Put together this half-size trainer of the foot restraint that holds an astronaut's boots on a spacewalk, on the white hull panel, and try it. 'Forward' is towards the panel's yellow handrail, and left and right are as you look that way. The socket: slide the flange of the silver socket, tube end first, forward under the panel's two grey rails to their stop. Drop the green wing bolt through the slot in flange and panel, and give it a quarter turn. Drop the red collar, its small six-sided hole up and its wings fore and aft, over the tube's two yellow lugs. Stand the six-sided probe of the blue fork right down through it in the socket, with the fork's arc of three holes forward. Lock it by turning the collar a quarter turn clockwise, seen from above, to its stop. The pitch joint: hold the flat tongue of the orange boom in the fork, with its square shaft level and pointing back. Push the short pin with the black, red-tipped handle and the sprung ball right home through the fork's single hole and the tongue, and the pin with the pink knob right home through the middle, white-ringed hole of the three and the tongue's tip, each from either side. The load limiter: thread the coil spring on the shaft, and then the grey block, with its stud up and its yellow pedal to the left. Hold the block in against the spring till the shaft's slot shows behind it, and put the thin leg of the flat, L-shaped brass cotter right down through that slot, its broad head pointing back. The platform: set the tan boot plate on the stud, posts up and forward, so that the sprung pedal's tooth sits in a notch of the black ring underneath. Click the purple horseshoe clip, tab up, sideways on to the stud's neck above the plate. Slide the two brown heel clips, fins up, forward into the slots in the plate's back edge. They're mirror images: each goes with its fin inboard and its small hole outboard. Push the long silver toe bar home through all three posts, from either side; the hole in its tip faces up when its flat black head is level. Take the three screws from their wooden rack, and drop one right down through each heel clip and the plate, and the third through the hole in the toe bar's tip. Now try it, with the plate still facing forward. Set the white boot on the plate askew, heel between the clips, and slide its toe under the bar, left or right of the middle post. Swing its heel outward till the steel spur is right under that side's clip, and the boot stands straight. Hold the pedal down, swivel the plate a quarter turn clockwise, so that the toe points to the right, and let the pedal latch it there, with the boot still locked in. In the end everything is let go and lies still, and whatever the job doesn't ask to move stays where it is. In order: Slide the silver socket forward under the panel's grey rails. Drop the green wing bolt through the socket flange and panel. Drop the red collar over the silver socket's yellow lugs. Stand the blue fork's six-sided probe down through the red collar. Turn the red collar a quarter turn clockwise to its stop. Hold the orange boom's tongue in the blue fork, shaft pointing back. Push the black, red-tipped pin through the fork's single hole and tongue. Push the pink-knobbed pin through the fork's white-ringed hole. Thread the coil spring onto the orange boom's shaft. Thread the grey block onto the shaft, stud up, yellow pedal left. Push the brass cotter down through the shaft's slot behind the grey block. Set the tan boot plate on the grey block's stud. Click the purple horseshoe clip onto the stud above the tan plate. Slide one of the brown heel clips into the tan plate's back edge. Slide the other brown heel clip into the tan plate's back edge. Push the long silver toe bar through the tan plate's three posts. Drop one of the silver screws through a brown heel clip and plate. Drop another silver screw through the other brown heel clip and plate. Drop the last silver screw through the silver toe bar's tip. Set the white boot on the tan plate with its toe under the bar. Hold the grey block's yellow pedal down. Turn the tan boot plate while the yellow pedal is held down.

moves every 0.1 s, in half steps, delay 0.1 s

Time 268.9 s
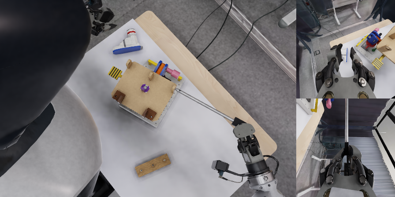C575 R575718286467496594495400494011e546664203 L478717371585547523526499403022e375626369

hold
R497500500
R495500503
R495500503e492508488
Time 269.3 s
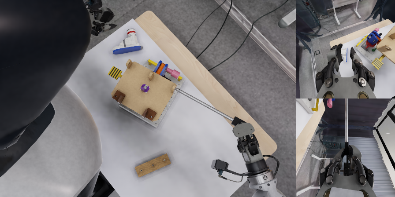C575 R574718286468498595494400495011e546663201 L478717371585547523526499403022e375626369

R495500503e490510487
R496498502
R495500503
R495500503
